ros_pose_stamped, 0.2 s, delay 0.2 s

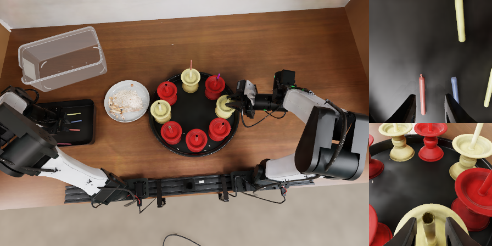R 279 -165 108, 29 85 -44, 94 -33 -2, 27. L 252 461 30, 0 -13 -99, 100 -9 2, 24. Camera -8 11 812, 29 -1 -96, -7 -100 -1
right_pose: {position: {x: 0.2786, y: -0.1649, z: 0.1082}, orientation: {x: -0.695, y: -0.487, z: -0.426, w: 0.314}}
right_gripper: {position: 0.0272}
left_pose: {position: {x: 0.2521, y: 0.4611, z: 0.0305}, orientation: {x: 0.738, y: 0.672, z: -0.042, w: 0.049}}
left_gripper: {position: 0.0238}

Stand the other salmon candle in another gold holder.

right_pose: {position: {x: 0.2787, y: -0.1625, z: 0.1120}, orientation: {x: -0.696, y: -0.486, z: -0.425, w: 0.316}}
right_gripper: {position: 0.0281}
left_pose: {position: {x: 0.2457, y: 0.4554, z: 0.0153}, orientation: {x: 0.740, y: 0.668, z: -0.061, w: 0.048}}
